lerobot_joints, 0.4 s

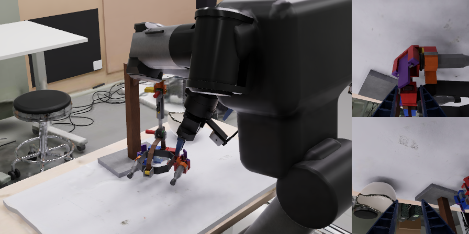R joints 8 -46 1 -134 -40 73 96, 336 -250 159, 49 19 -85, -38 93 -1, 33. L joints -88 10 -94 -83 -122 -77 -40, 357 -49 99, 33 10 -94, -45 89 -6, 29. Camera -554 884 768, 65 -65 -40, -71 -70 0
{"right_j1.pos": 8.4, "right_j2.pos": -45.6, "right_j3.pos": 0.8, "right_j4.pos": -134.4, "right_j5.pos": -39.6, "right_j6.pos": 73.4, "right_j7.pos": 96.3, "right_grip.pos": 33, "left_j1.pos": -87.9, "left_j2.pos": 9.8, "left_j3.pos": -93.6, "left_j4.pos": -83.5, "left_j5.pos": -121.6, "left_j6.pos": -76.9, "left_j7.pos": -39.9, "left_grip.pos": 29}

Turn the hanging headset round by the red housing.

{"right_j1.pos": 8.4, "right_j2.pos": -45.6, "right_j3.pos": 0.8, "right_j4.pos": -134.4, "right_j5.pos": -39.6, "right_j6.pos": 73.4, "right_j7.pos": 96.3, "right_grip.pos": 32, "left_j1.pos": -88.2, "left_j2.pos": 9.5, "left_j3.pos": -94.9, "left_j4.pos": -81.1, "left_j5.pos": -120.4, "left_j6.pos": -74.7, "left_j7.pos": -38.7, "left_grip.pos": 28}
